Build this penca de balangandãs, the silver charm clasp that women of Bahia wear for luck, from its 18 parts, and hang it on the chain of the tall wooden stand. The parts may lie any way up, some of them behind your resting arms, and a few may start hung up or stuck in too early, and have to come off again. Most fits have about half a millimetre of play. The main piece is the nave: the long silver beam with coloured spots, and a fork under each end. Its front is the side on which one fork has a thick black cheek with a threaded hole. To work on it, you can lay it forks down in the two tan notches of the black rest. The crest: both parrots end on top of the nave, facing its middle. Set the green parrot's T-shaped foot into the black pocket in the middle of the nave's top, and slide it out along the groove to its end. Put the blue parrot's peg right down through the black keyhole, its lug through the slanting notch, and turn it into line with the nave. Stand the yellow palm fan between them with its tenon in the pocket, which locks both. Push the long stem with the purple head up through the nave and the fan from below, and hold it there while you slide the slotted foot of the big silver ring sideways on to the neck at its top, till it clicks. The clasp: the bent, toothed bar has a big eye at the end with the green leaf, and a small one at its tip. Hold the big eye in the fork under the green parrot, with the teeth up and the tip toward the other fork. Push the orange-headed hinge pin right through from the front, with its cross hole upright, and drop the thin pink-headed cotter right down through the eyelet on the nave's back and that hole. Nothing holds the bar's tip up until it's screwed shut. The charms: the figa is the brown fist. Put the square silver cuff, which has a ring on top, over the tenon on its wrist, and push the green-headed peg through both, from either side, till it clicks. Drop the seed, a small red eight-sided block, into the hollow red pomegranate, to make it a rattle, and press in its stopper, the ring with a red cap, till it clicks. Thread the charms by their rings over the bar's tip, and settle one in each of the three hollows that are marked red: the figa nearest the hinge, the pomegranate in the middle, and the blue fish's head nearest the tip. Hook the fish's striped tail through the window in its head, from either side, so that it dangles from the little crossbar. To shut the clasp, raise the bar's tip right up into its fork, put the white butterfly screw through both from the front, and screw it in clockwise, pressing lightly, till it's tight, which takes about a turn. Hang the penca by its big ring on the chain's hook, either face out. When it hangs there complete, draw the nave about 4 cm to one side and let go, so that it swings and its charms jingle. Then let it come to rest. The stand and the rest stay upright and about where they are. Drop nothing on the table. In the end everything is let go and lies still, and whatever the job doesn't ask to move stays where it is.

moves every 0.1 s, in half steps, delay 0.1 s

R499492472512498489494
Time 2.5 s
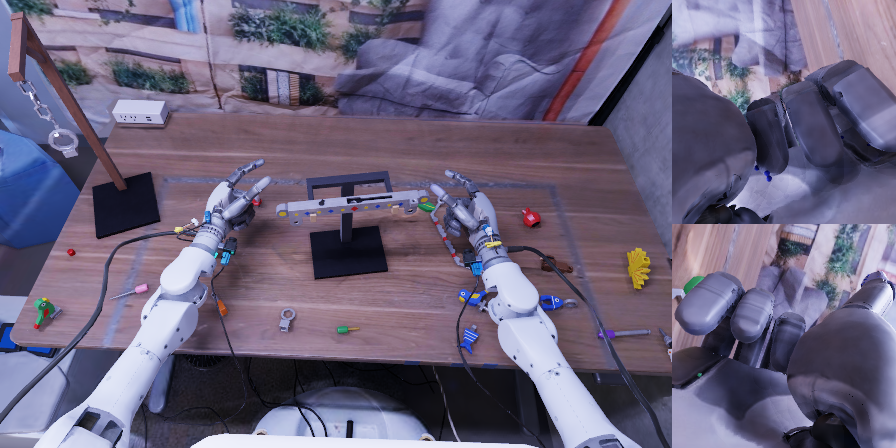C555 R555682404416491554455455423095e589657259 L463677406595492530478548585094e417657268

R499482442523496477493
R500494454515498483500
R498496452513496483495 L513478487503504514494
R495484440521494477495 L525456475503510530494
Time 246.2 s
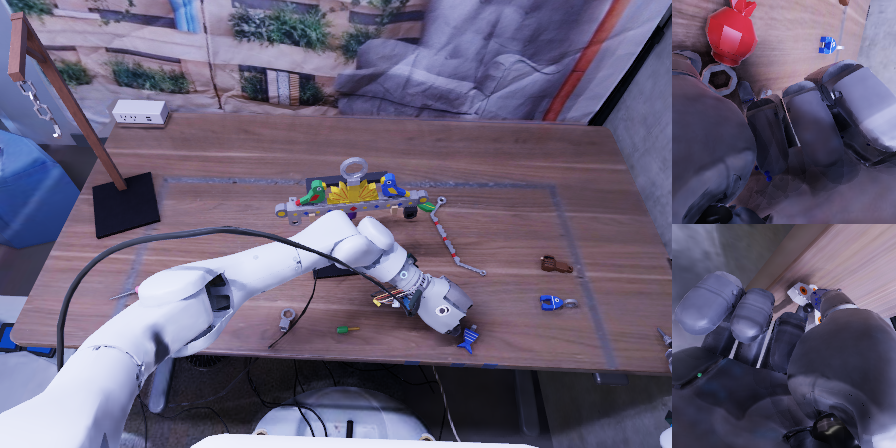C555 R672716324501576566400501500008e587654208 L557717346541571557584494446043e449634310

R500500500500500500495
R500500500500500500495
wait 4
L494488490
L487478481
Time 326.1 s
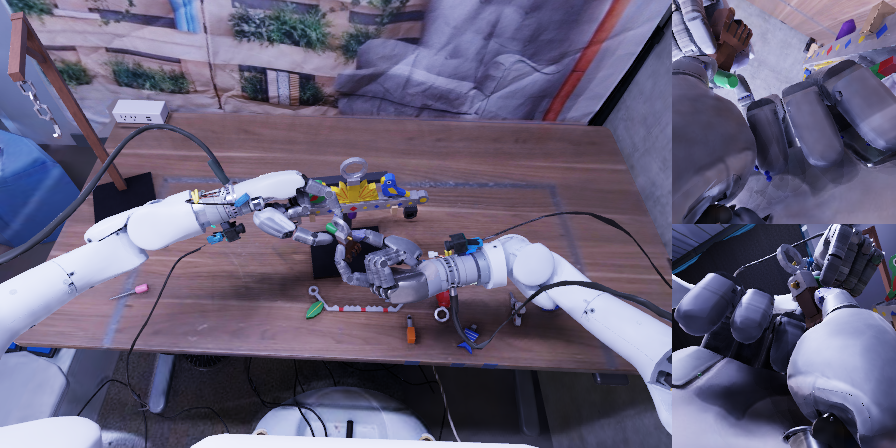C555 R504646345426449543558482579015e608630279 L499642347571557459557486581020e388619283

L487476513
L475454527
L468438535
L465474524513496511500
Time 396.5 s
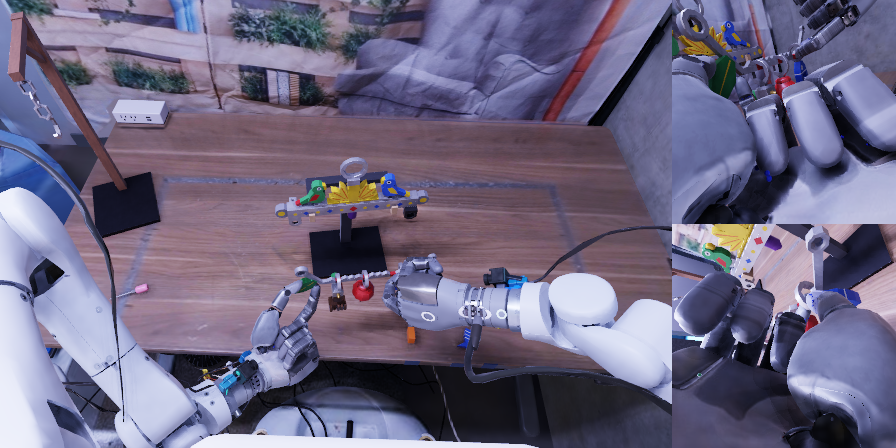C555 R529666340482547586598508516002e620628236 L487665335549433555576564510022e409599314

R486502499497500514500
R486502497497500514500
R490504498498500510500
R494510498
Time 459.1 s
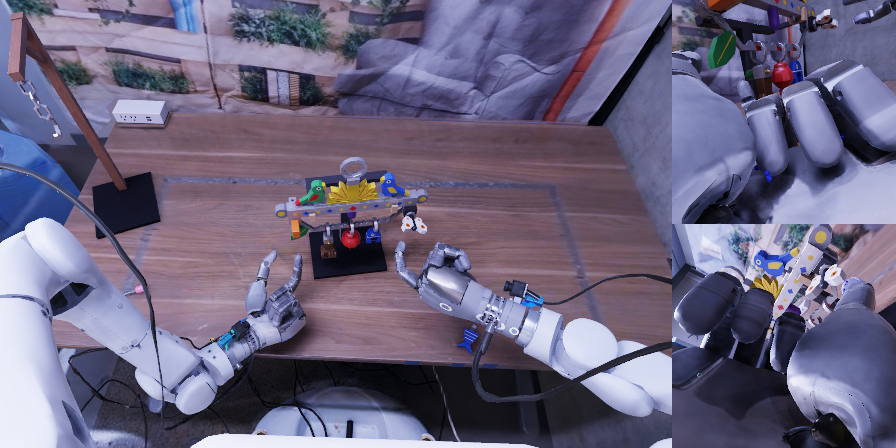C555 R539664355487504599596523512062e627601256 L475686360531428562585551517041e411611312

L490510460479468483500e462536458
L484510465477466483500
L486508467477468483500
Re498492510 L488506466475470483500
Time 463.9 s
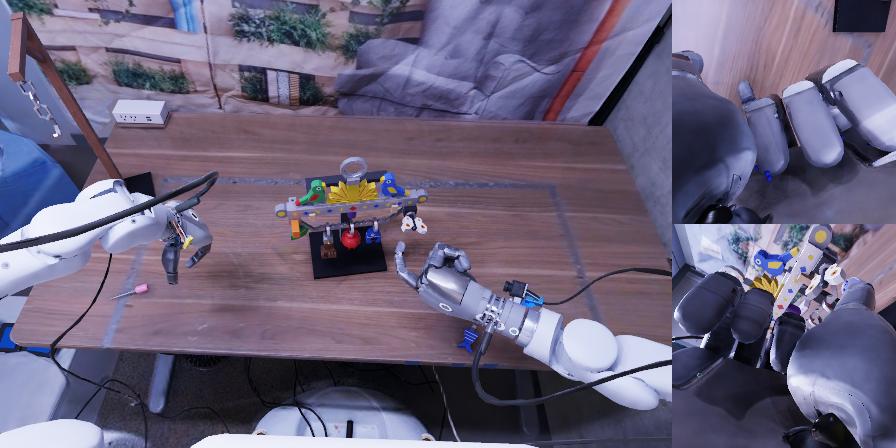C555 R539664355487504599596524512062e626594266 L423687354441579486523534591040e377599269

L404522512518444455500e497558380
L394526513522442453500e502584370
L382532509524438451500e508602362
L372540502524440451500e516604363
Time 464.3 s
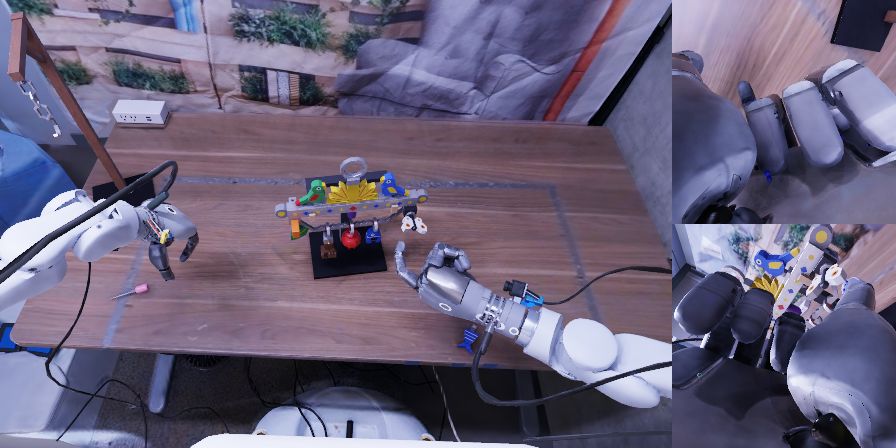C555 R539664355486504599596523512062e625593268 L419689358459590485513522597040e378607258

L371548492522446457500e521590379
L401556482517460467500
L446546494517474469500
L448542498517476471500
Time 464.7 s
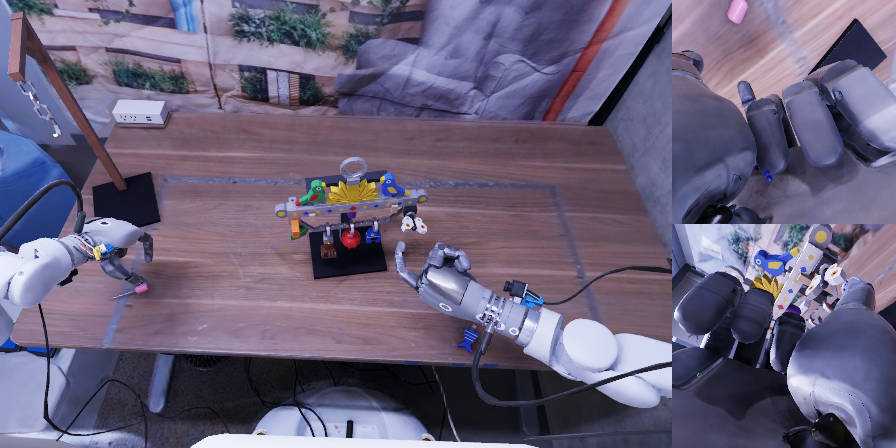C555 R539664355486504599596523512062e625593268 L400696360489599492488506599040e381622240

L454538498515480475500
L466530498511486481500
L480530499505490488500
L490528500504494492500
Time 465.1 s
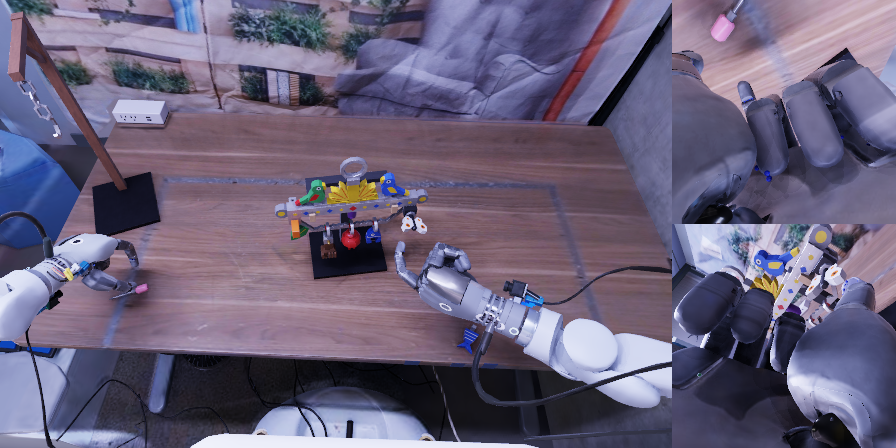C555 R539664355486504599596523512062e625593269 L392702360505600502477499597040e384629235

L496524502504496494500
L494522502504496496500
L494520500
L496518500502498496500
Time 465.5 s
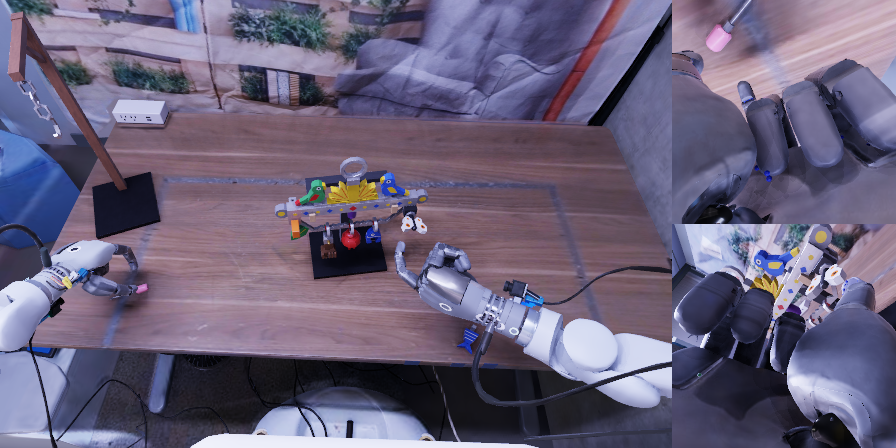C555 R539664355486504599596523512062e625593269 L391706360508600505474498596040e386631235

L496516502502498496500
L496518502502496496500
L498512500
L500508500
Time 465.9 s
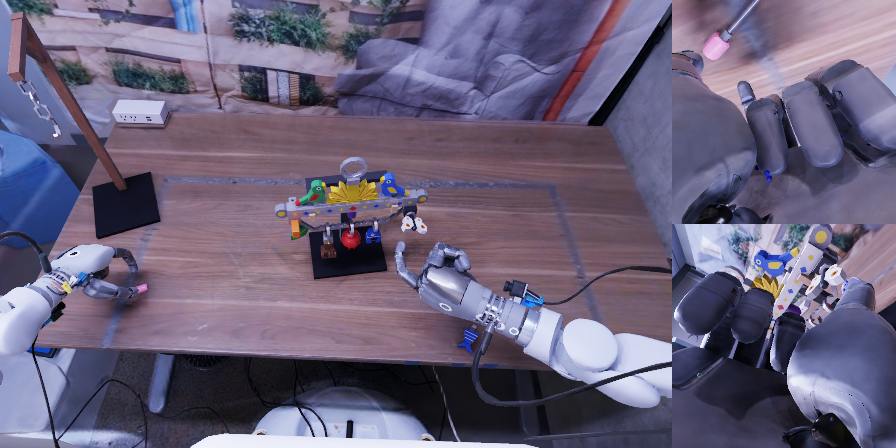C555 R539664355486504599596523512062e625593269 L390709360511599506472497596040e387633236

hold
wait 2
L504518500498496504493
L506530502496492506493
L514532501494494504500
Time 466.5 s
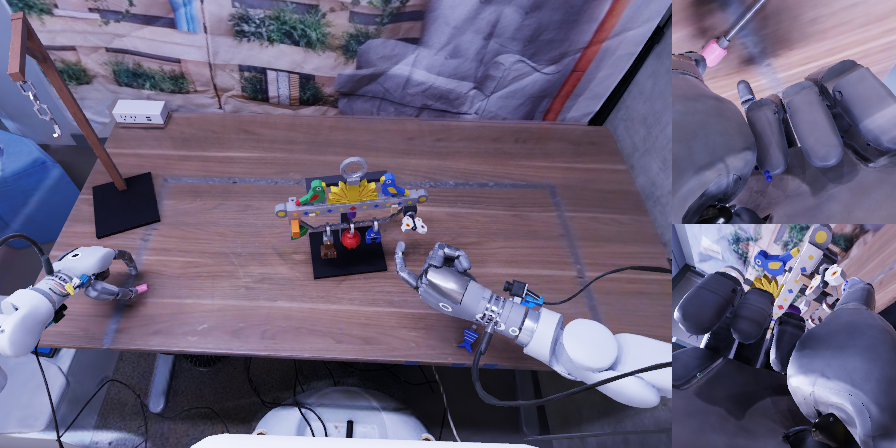C555 R539664355486504599596523512062e625593269 L390711360509599506470497595034e387634236

L512522501496496502500
L508516504
L506516502
L502516502
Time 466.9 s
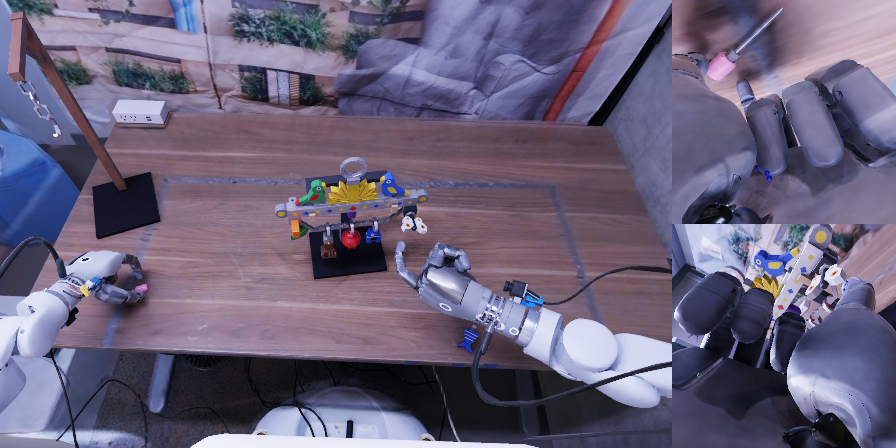C555 R539664355486504599596523512062e625593269 L391716361507600504467498595033e389636236

L500516500
L500510500
L504506502500500500491
L506504504500500500491
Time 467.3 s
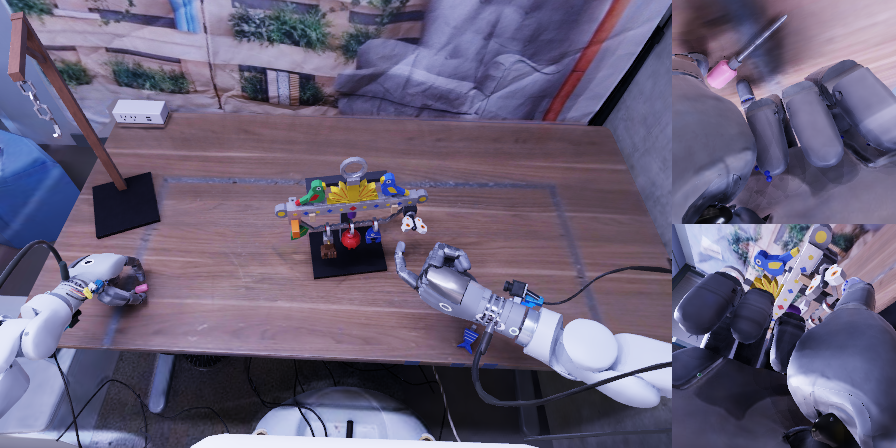C555 R539664355486504599596523512062e625593269 L392718361507600504467498595030e389637237

L506504502500500500491
L504502502500500500495
L504502502500500500493
L504502502500500500495
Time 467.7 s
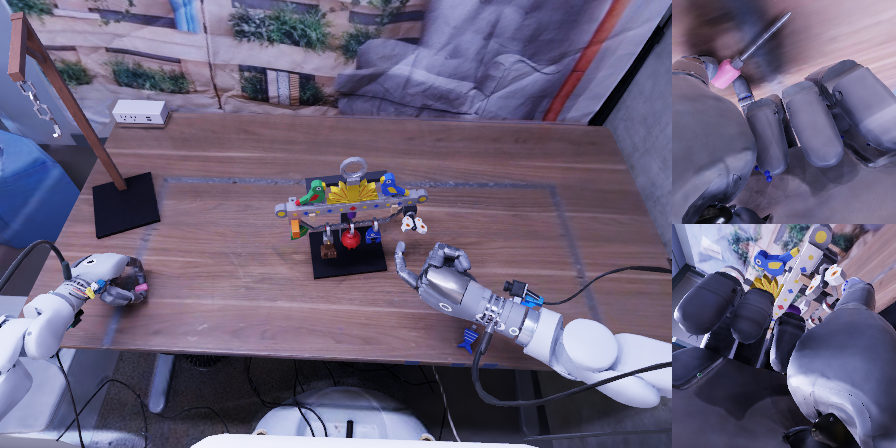C555 R539664355486504599596523512062e625593269 L392718361507600504467498595017e389637237

L504502502500500500486
L502502502500500500488
L502502500500500500489
L500502500500500500489
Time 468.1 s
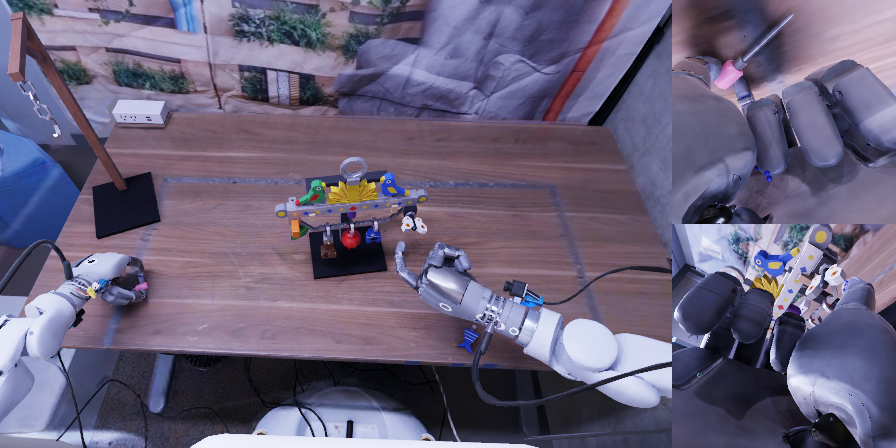C555 R539664355486504599596523512062e625593269 L393719361507600504467498595013e389637237

L500502500498500502489
hold
hold
hold
hold
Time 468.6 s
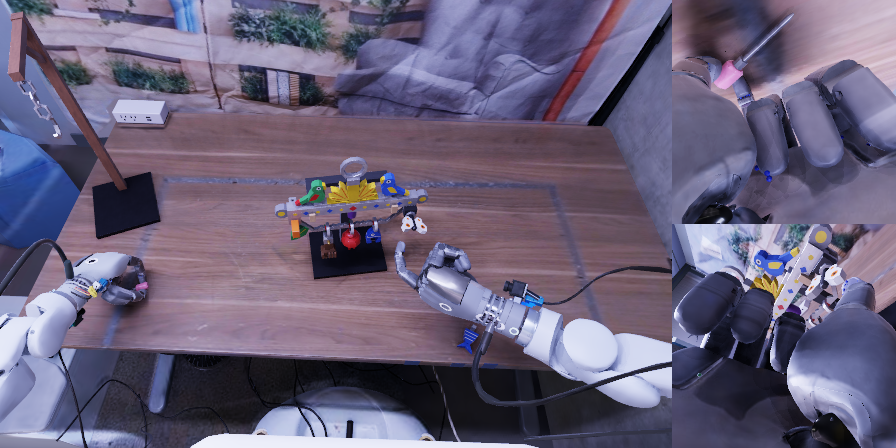C555 R539664355486504599596523512062e625593269 L393719362506600504467498595013e389637237

R492496498496516504500
R482494497490530508500
R465490488485530515500
R465488488483528519500
R467490489483528521500
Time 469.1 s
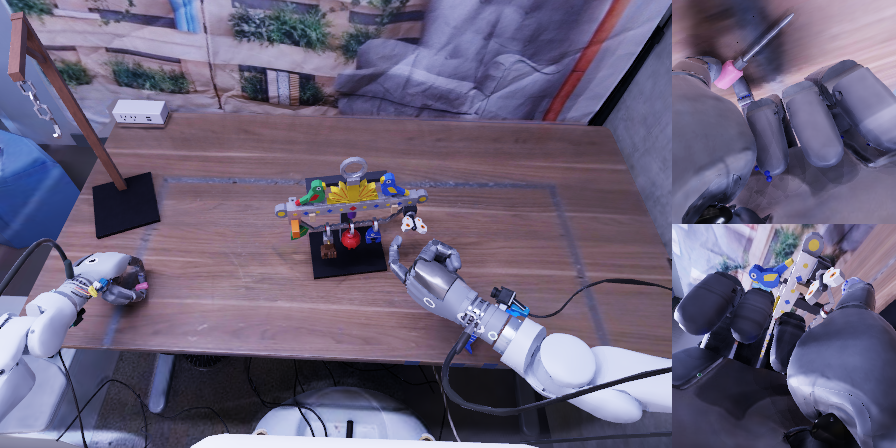C555 R537663355506511599595530491062e625595269 L393719362506600504467498595013e389637237

R467492489481526523500
R467494489481522527496
R470492491481520529500e482518539
R472492493479518529500e482518535
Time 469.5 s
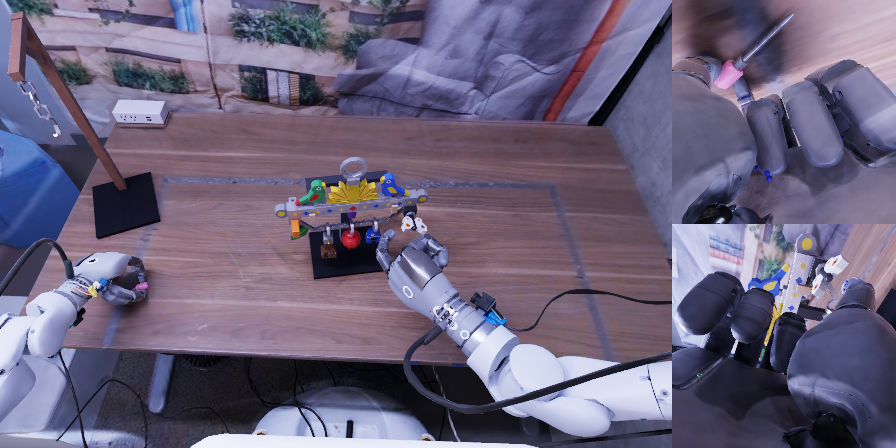C555 R533662354522525594585542469061e622598275 L393719362506600504467498595013e389637237

R470490493479516529500
R474490493481516531500
R474490493481514533500
R476492493479512533496
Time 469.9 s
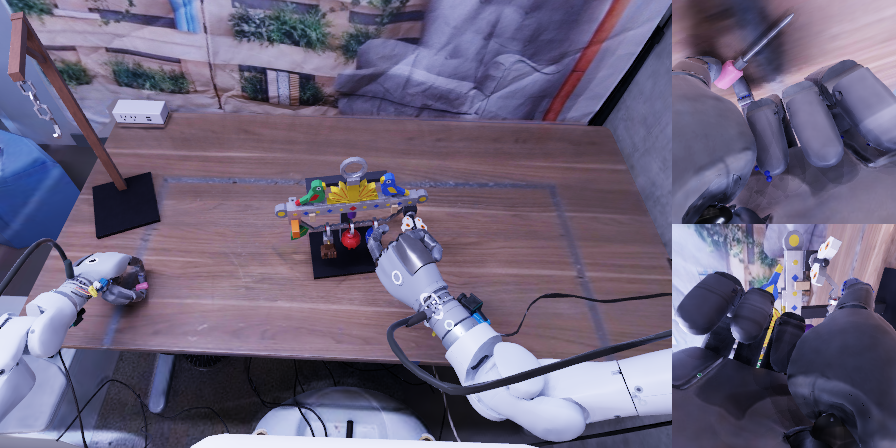C555 R529661354527543586570552452060e619602280 L393719362506600504467498595013e389637237

R476490495479512533500
R478490495479510533500
R476490495481510533500
R478488495482508535500e500518494
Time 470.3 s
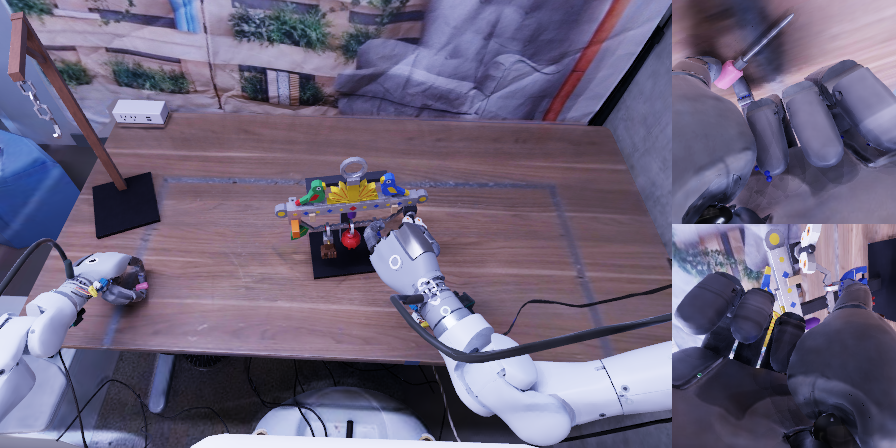C555 R526660353523561576553558438056e617604283 L393719362506600504467498595013e389637237

R476490495482508535500e505518486
R482486497482508535500 L500482498
R480486497482506537500 L500466498
R484486497485504533495 L504440504504500496490
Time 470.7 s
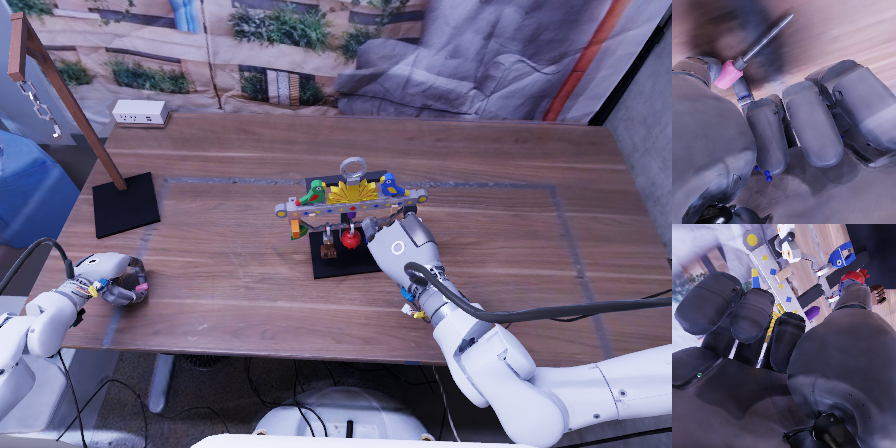C555 R522659353510575565535559427056e617607282 L393718361506600502468500595013e389637237

R484486497487504531495e511518471 L506420510506500494490
R486490497491504524500e511522469 L504426510506500496490
R488488499491504522500 L519432511506502490490
R488492497491502522500 L535434510507502482490
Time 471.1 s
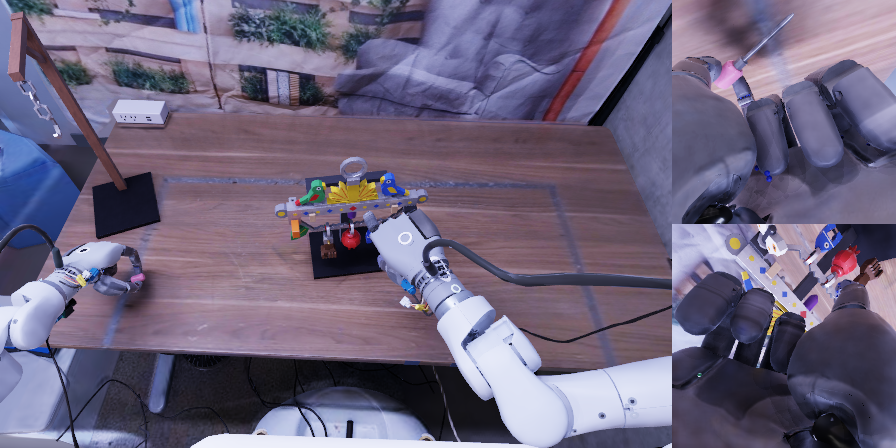C555 R520658352497582558521557421050e619609278 L395706361510599503468500595013e388634234

R488486499491502524500 L543428514509504480490
R490490498495502516500 L529450511507502486490
R490486500497500516500 L529450511507502486490
R488492499493500520500e509510476 L539444510507502480490
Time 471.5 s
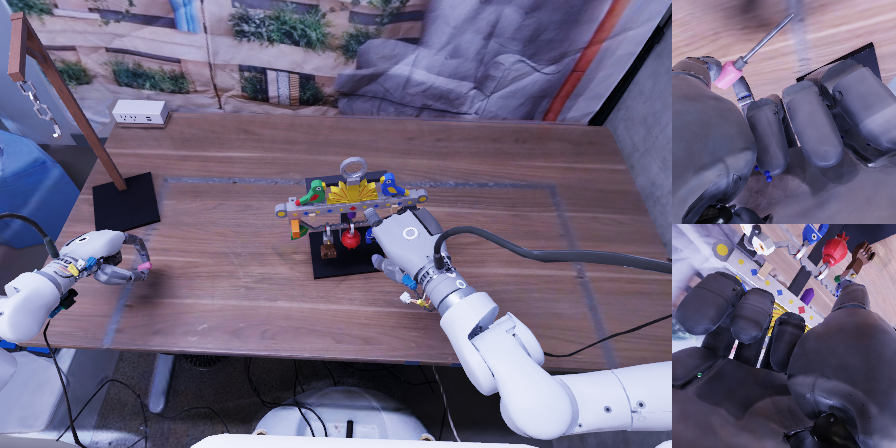C555 R518657352487584553512554417050e620609275 L402697362522597506470501595013e388634233

R488490499493502524500 L547432514509504476490
R490488498497502516500 L531450513507502484490
R490490498495500516500 L531448515507502484490
R488490499493500522500 L541440514507502480490
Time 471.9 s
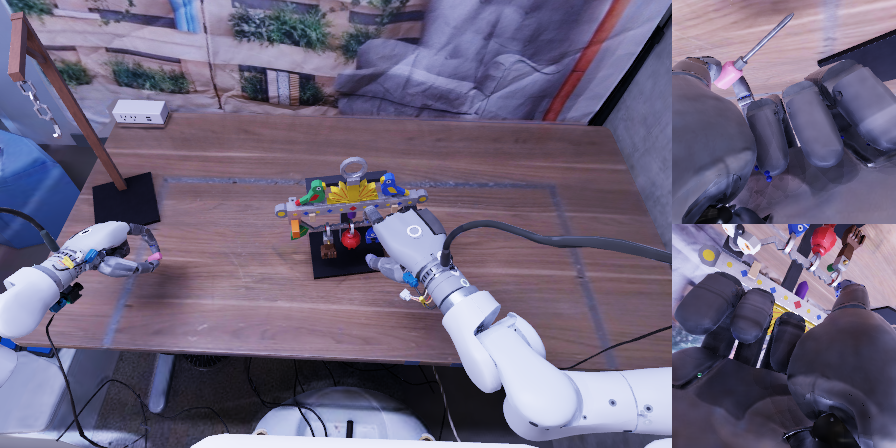C555 R516657352476584549505551414050e621611272 L410688363535593508472503596013e389635232

R490486500495502524500 L549430518511502475490
R492488500497500516500 L533448515509502484490
R490490498497500516495 L533452513507502484490
R486490499495500522495 L543442514507502478490
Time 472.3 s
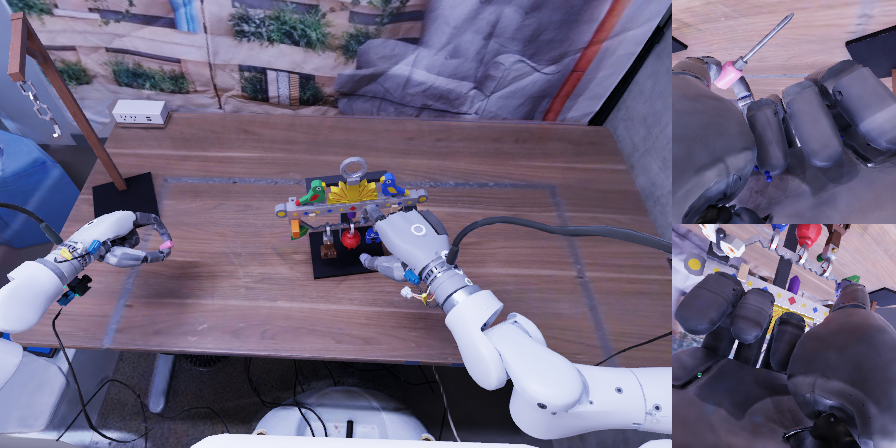C555 R514656352465582545497547412049e622610269 L418680364547587510474503597013e390637232

R484490499495500526500 L551434516511504473490
R494492502499500516500 L533456513507502484490
R494494502499500514500 L533458511507502484490
R488494501497500522500 L545448512507502478490
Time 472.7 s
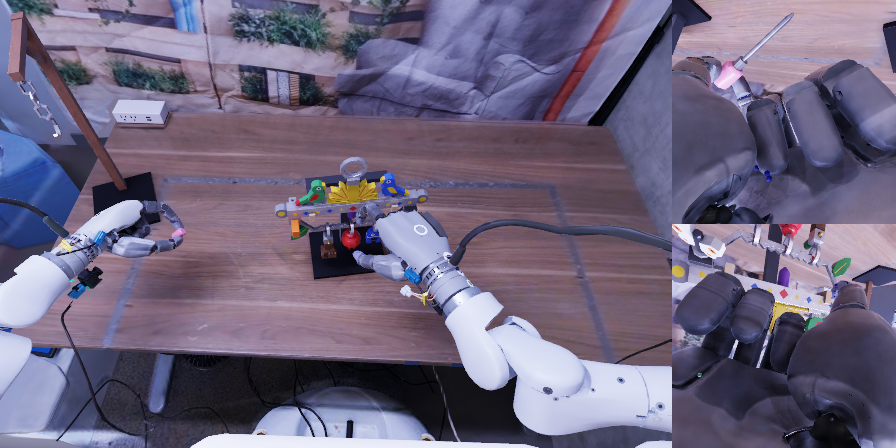C555 R511654351453577542491544410045e623611267 L426671366559580512477503597013e392639233

R484492501495498526500 L555440514509504474490
R482492501497498524500 L557440513511504473490
R480490501499496524500 L557440513511504471490
R476492497499496526500 L555442514509504472490
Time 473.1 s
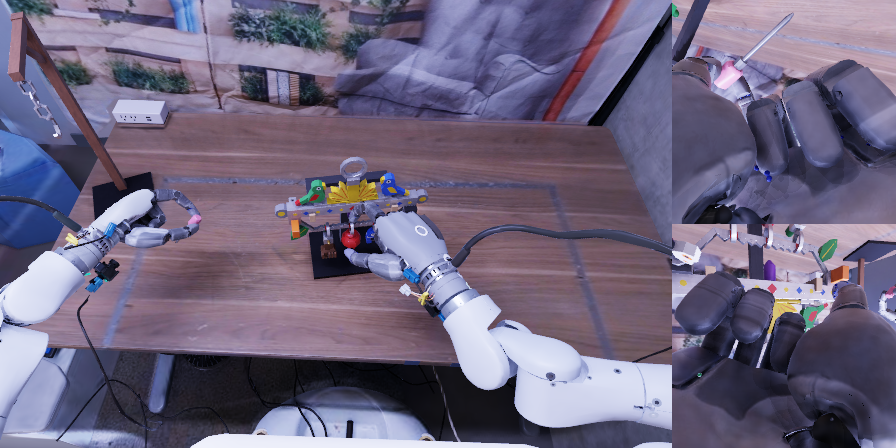C555 R507653351439569539485539409045e623612267 L437662367572568513480503598013e395643235

R472492497503492522500 L555442514509504474490
R462490496507486520500 L557440515509504472490
R462488498509486518500 L555444514509502474490
R464490498510482508500 L555446514509502474490
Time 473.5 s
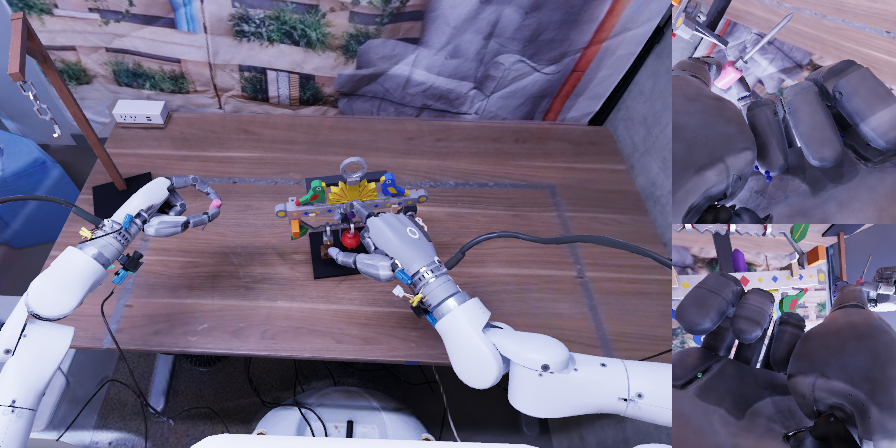C555 R500650350427558536486539409045e622614268 L448653369584553513483503599013e399648238

R462488496514478499500 L557446513511504469490
R468488499514480497500 L553450512509504472490
R470488499516482493500 L553452514509502472490e527522521
R470488499517480487500 L557450513509502470490
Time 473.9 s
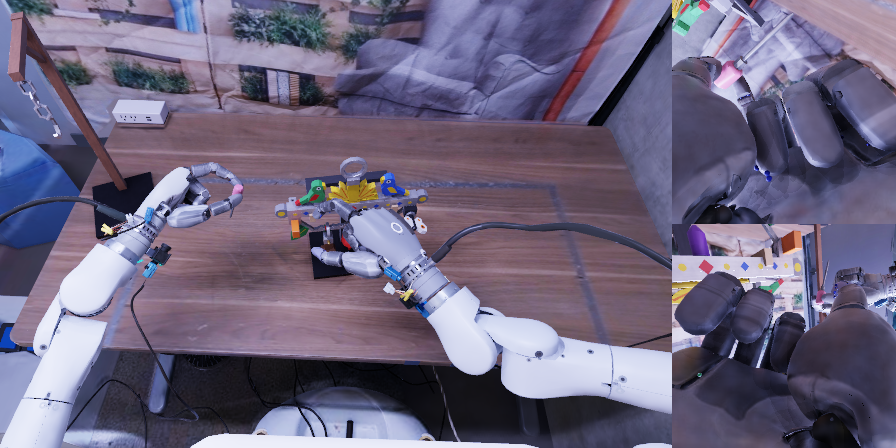C555 R493648349422554530498547412045e620616271 L459645371593535513486501599013e405653241

R474488499514482489500 L552458510509504474490
R478488501514484489500 L547462512507504476490
R480490501514484489500 L541464512507502476490
R484488501512486491500 L537466510507502478490
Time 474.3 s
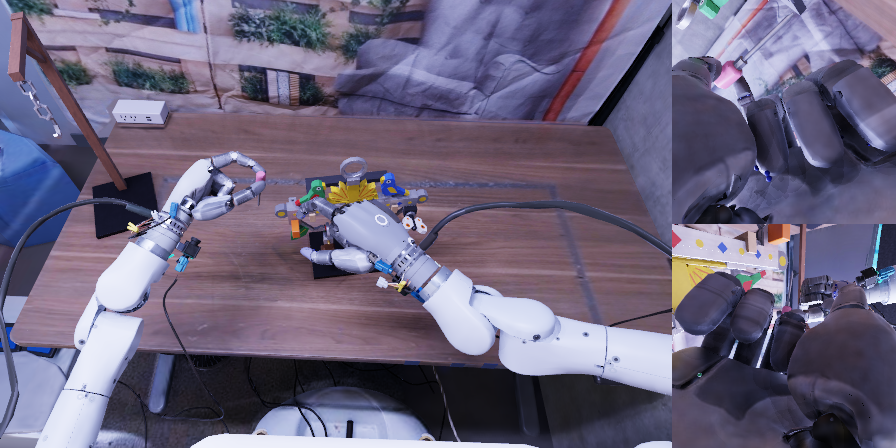C555 R487647348423558526514555417045e619615275 L470639372598519511489499599013e411657245

R488490503510490494500 L528472509505500482490
R490492502508492496500 L516478509503500488490
R490492500508492496500 L514488507504500490490
R490492500510492494500 L510494508504500490490
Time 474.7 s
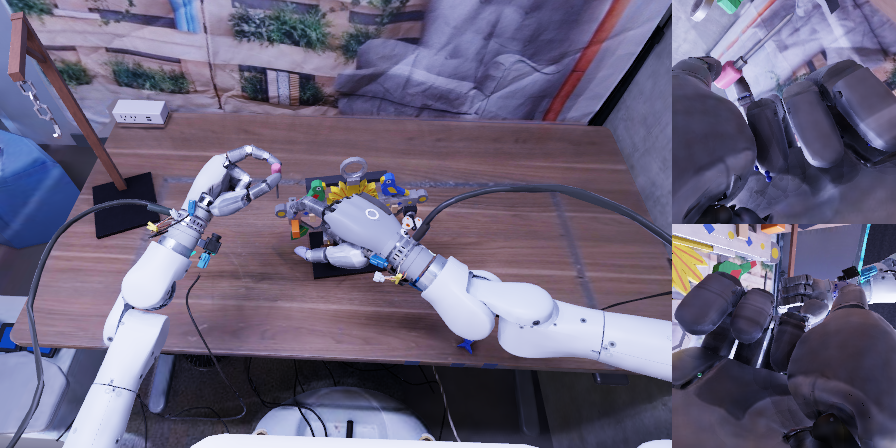C555 R485646348424560523522558422045e618614277 L476635373599508510491497600013e417660247

R488492501510492494500 L510496508504500490490
R490492500508492496500 L508496508504498492490
R490492500506492496500 L508496508504498492490
R492492500508492494500 L508498506502500492490
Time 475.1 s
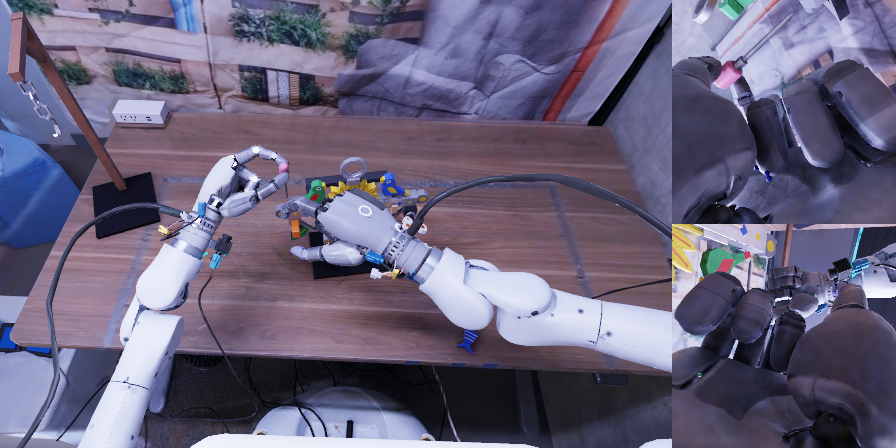C555 R483645348425562522529561426045e617613279 L479636374600503509491496600013e420661249

R492492500508494496500 L506496506502500492490
R496494502 L500492506
R498496502 L496492506
L492492504
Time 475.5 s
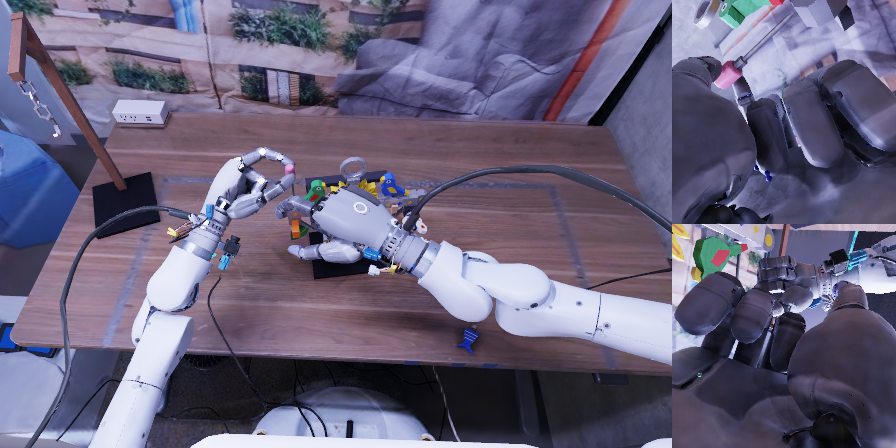C555 R482644348425563522532563429045e617612280 L481637374600500508492496600013e422662250

L492492504
L492492504
L492492504
L494492502
L494494502
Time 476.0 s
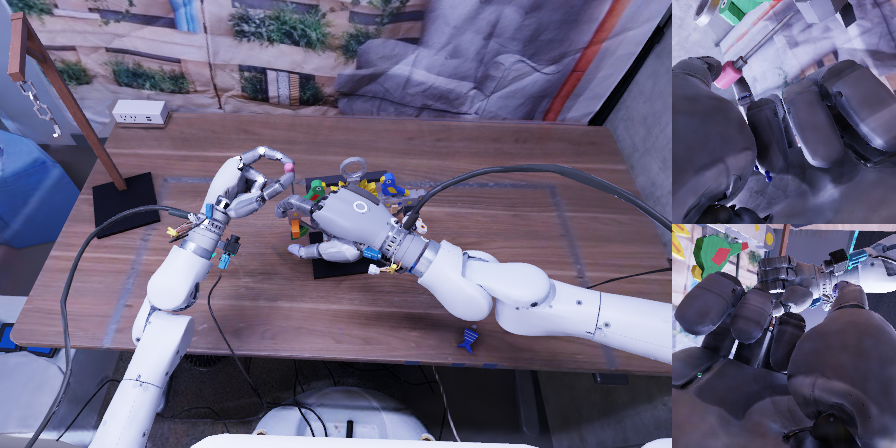C555 R482644348425563522532563429045e617612280 L481636374600499508492496600013e422662250

L496496502
hold
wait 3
L500504500498500502490
L500508500496500504490
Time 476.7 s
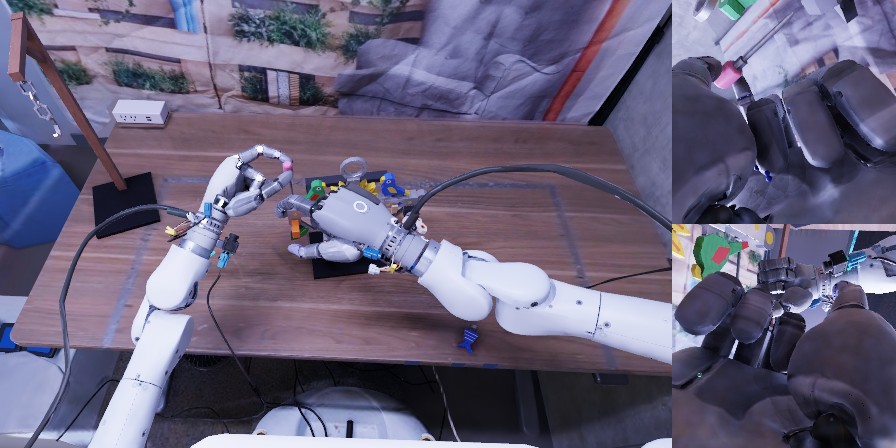C555 R482644348425563522532563429045e617612280 L480636375600499509491496600013e422662250

L500512498
L502518498
L502518498
L504516498
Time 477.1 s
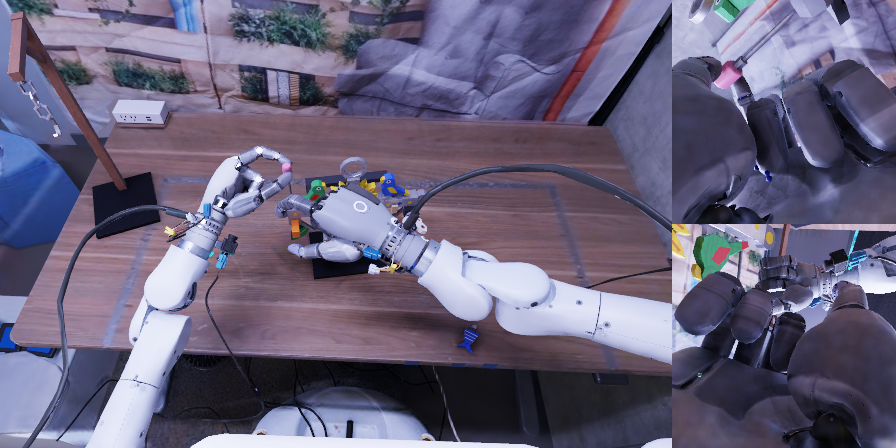C555 R482644348425563522532563429045e617612280 L480637375600500509491497600013e422662250

L504510498
L506506498
L506506498
L506508498
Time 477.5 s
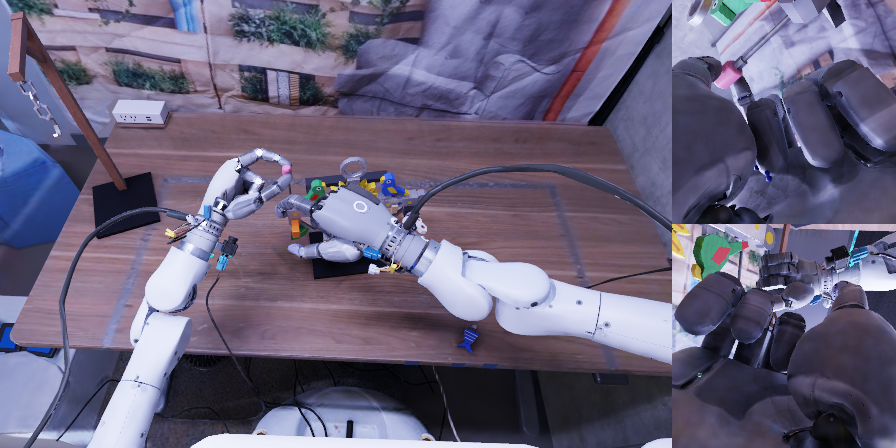C555 R482644348425563522532563429045e617612280 L480638375600500509491497600013e422662250

L506508496
L504506496
L498504498
hold
L498502502
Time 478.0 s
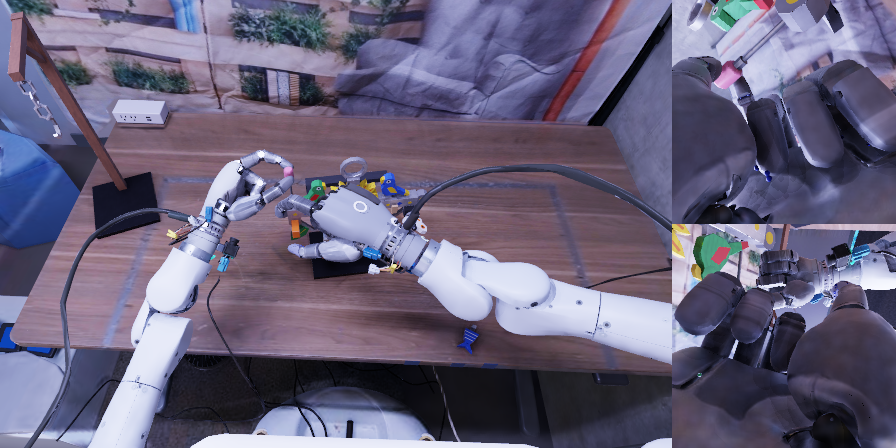C555 R482644348425563522532563429045e617612280 L480639375600501509491497600013e422662250

hold
L498498502
L500498502
L502498502
hold
L502500500
L500500498
hold
L498500496
hold
L496500498
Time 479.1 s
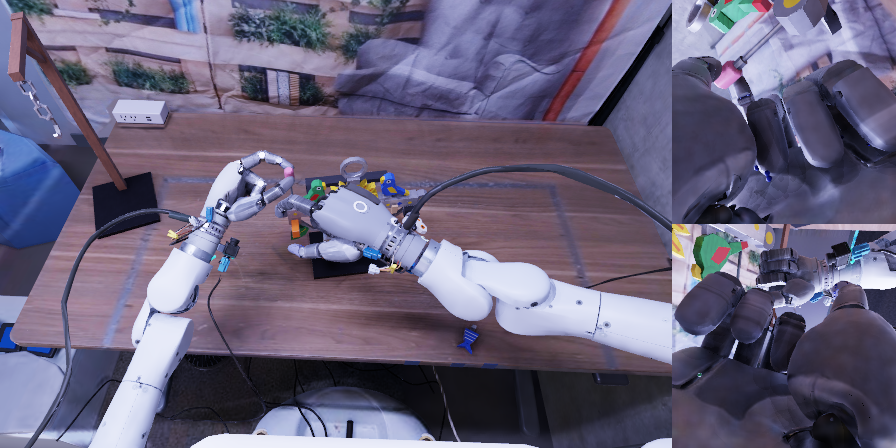C555 R482644348425563522532563429045e617612280 L481640375600501509491498600013e422662250

L498498500
L498498502
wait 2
L500502500
L500506500
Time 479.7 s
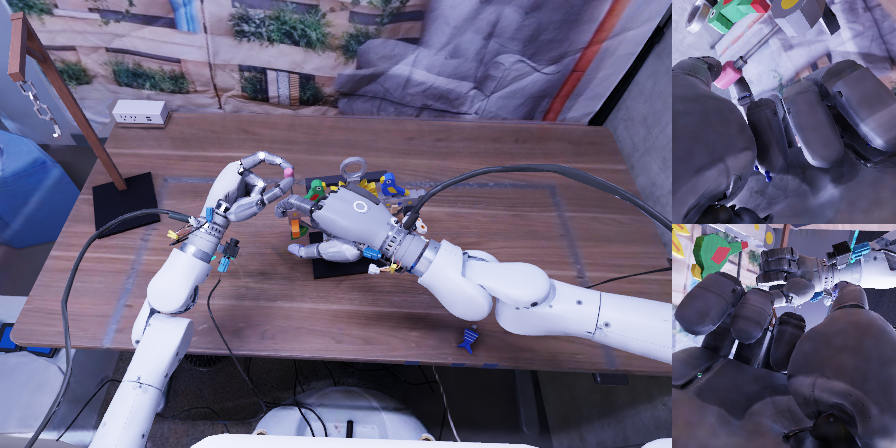C555 R482644348425563522532563429045e617612280 L480640375600501509491497600013e422662250

L500506500
hold
hold
hold
